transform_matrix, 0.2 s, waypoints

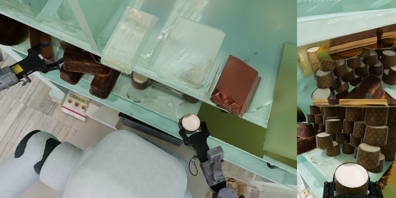R 279 -75 83, 67 74 -12, 74 -67 -2, 57. L 262 439 186, 90 -35 -27, -38 -93 -5, 71. Camera 91 -7 929, 23 12 -97, 46 -89 0
right matrix: 0.091 0.740 0.666 0.279 0.078 -0.672 0.736 -0.075 0.993 -0.015 -0.119 0.083; gripper: 0.057
left matrix: 0.230 -0.375 0.898 0.262 -0.143 -0.926 -0.350 0.439 0.963 -0.048 -0.266 0.186; gripper: 0.071

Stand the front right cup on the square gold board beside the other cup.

right matrix: 0.089 0.741 0.666 0.278 0.084 -0.672 0.736 -0.079 0.993 -0.009 -0.122 0.084; gripper: 0.049
